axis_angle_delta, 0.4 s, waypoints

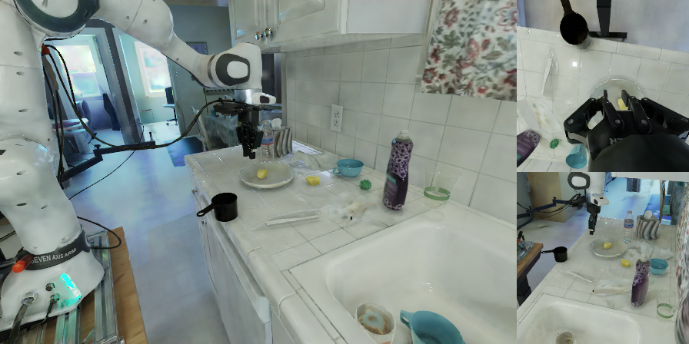R 572 40 346, -9 -4 -100, -3 100 -4, 38. Camera 165 -692 630, 47 79 -39, 84 -53 -6

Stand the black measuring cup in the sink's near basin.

position: -9.0 -5.8 0.8; rotation: -0.12 0.29 -0.95 18.6; gripper: 3.8
